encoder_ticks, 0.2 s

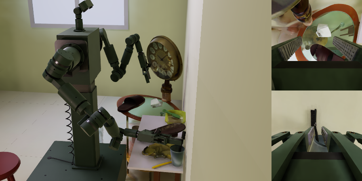R joints 145 -68 -37 76 -27 -99 -53, 597 -396 132, 94 -33 4, -33 -91 24, 25. L joints -108 -87 109 -140 -7 140 -24, 390 424 180, 29 -2 -96, -2 -100 2, 85. Camera 518 -1775 908, -10 93 -34, 99 10 0
3693,1279,1632,2915,1740,921,1447,25,814,1055,3294,457,1970,3638,1774,85

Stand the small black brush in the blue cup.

3692,1275,1633,2919,1741,914,1442,48,814,1055,3294,457,1970,3638,1774,85
